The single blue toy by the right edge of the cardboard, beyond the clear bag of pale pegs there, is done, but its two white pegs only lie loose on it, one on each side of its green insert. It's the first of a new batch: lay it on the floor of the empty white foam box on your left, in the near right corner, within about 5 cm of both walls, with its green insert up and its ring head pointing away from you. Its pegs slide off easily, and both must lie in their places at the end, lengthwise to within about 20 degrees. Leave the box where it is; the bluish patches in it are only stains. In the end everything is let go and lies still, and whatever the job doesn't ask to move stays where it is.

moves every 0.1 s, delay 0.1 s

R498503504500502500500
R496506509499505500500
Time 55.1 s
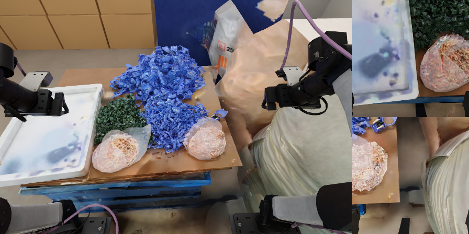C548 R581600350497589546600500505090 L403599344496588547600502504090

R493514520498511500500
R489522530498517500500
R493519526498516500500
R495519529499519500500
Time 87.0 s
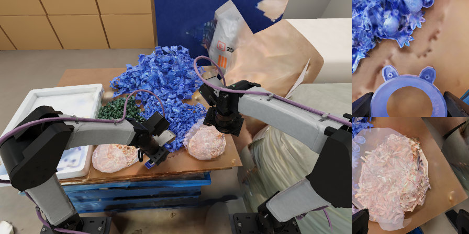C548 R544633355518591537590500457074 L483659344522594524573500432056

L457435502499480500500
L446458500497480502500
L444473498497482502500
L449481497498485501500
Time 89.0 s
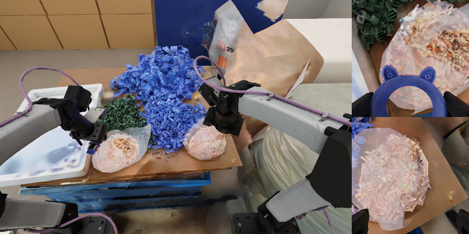C548 R544633355518591537590500457074 L421642349503595531599502485056

L472493499502495498500
L474493500502496498500
L472493501502496497500
L463493503502494497500
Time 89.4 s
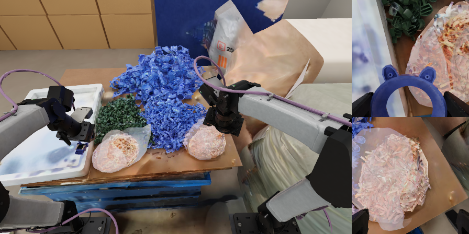C548 R544633355518591537590500457074 L409642349500595531600502494056

L472493504502495498500
L474494507503496498500
L471494509503496498500
L462496511504494498500
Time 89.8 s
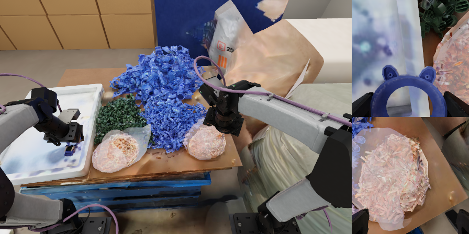C548 R544633355518591537590500457074 L399643348498596529600501502056

L471494511505495499500
L477503511505497499500
L480511511505498499500
L477519511505497499500
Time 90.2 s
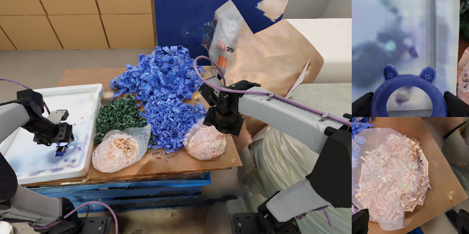C548 R544633355518591537590500457074 L388646349496596529599501510056

L482530507504497499500
L491533507504499499500
L496531508505501499500
L496522510506501500500
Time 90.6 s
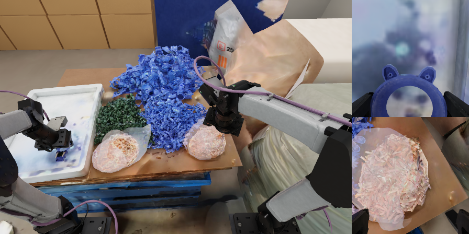C548 R544633355518591537590500457074 L384659348496596527599501513056

L496516511506500500500
L497512512506500500500
L498511510505500499500
L499510507504500499500
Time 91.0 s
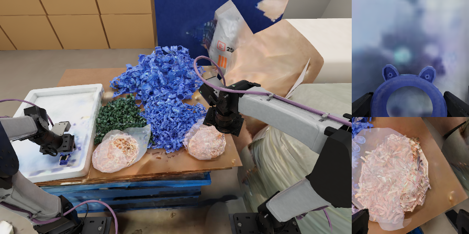C548 R544633355518591537590500457074 L383665349495596529599501513056

L500506506504500499500
L500505506504500499500
L500504505504500499500
L501503504503500498500
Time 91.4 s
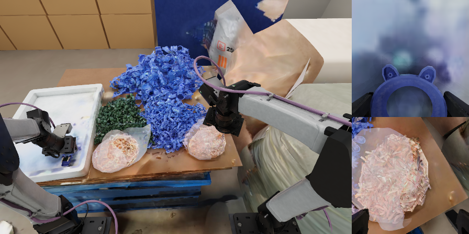C548 R544633355518591537590500457074 L383668350494595530599502513056

L501504504503500498500
L501504504502500498500
L502505503502500498500
L502506502
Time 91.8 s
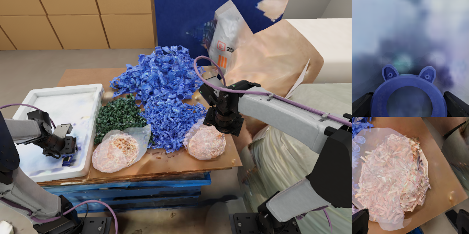C548 R544633355518591537590500457074 L383669350494595531599502513056

L502506502
L502506501
L503506501
L503506501
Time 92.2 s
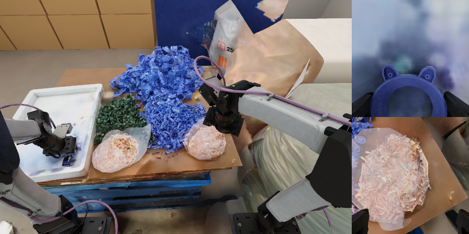C548 R544633355518591537590500457074 L382669351493595532599502513056

L503506501
L503506501
L503506501
L503506501
L503506501
L503506501
L503506501
L503506501
L503506501
L501502501500500499500
L500498500
L500498500500500500518
L500499500500500500518
L500499500500500500512
hold
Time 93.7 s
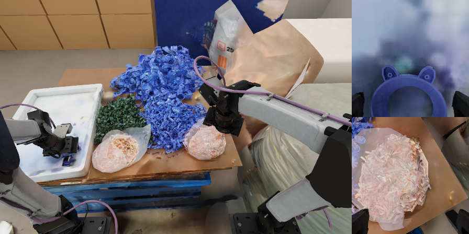C548 R544633355518591537590500457074 L382669351493595532599503514073

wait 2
L501493499
L502488497
L503472492
L503456488
L502440486
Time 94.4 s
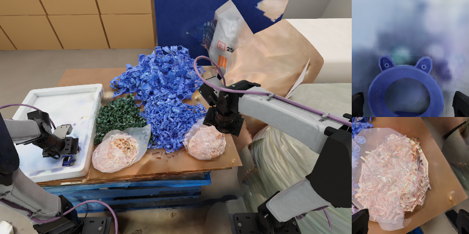C548 R544633355518591537590500457074 L383667348494595529599502513073

L501432484
L504436481501500498500
L507443477499501496500
L509458478498501495500
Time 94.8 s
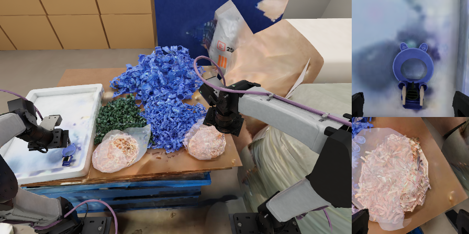C548 R544633355518591537590500457074 L382646345491594534599504514073

L510469482498502495500
L509481488499502495500
L507487493500501496500
L505488498502501498500
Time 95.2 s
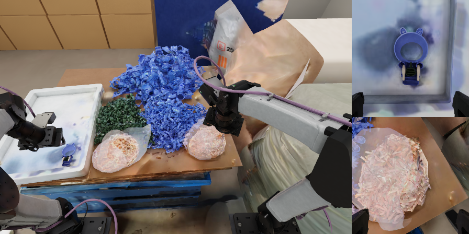C548 R544633355518591537590500457074 L384641341494595530599502514073

L503488501503501499500
L502487502504501499500
L502487503504501499500
L502487503504501499500
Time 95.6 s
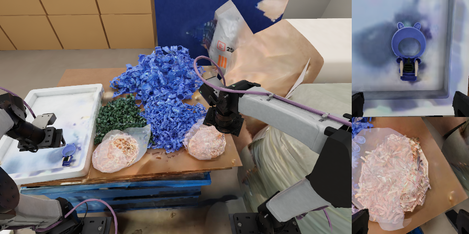C548 R544633355518591537590500457074 L384641339495596529599501513073

L501487503504500500500
L501487504504500500500
L501487504504500500500
L501487504504500500500
L501487504504500500500
L501487504504500500500
L501488503504500500500
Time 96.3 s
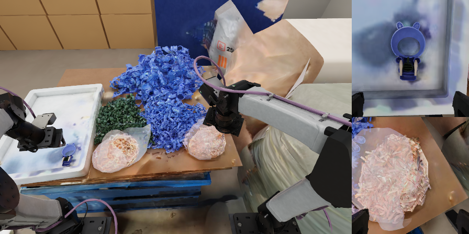C548 R544633355518591537590500457074 L384640340495595529599501513073

L501492502503500500500
L501497500
L501499500
hold
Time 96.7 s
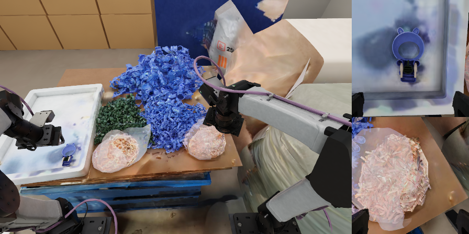C548 R544633355518591537590500457074 L384638340495595532599501513073

hold
hold
hold
hold
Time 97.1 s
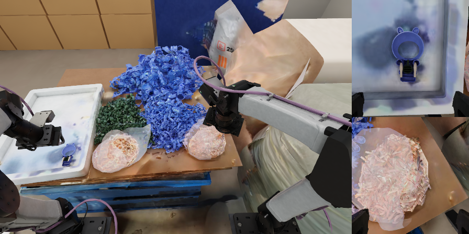C548 R544633355518591537590500457074 L385638340495595532599501513073

hold
hold
hold
hold
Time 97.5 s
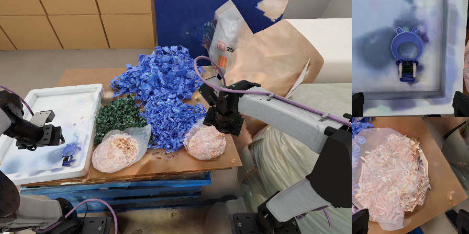C548 R544633355518591537590500457074 L385638340496595532599500513073

hold
hold
hold
hold
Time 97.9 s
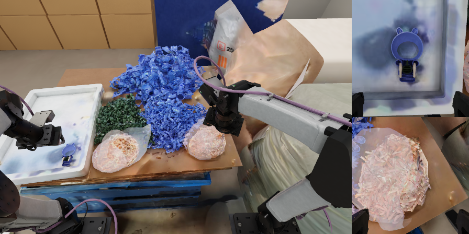C548 R544633355518591537590500457074 L385638340496595532599500513073

done
